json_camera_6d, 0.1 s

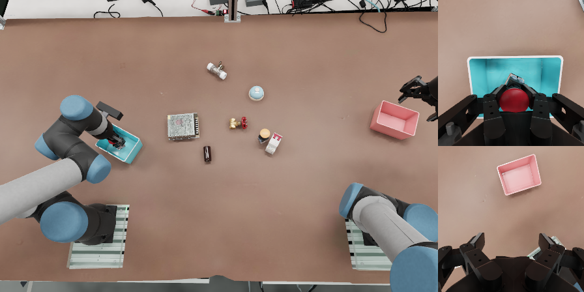R 584 -110 779, 4 32 95, 75 62 -24, 85. L -406 -23 1027, 3 31 95, 88 45 -18, 28. Camera 1042, -3 -31 -95
{"right": {"position": [0.584, -0.110, 0.779], "rotation": [0.665, -0.717, 0.209, 0.746, 0.621, -0.242], "gripper": 0.085}, "left": {"position": [-0.406, -0.023, 1.027], "rotation": [0.482, -0.837, 0.259, 0.876, 0.450, -0.176], "gripper": 0.028}}

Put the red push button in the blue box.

{"right": {"position": [0.584, -0.110, 0.779], "rotation": [0.665, -0.717, 0.209, 0.746, 0.621, -0.242], "gripper": 0.085}, "left": {"position": [-0.406, -0.020, 1.032], "rotation": [0.483, -0.836, 0.262, 0.875, 0.450, -0.177], "gripper": 0.000}}
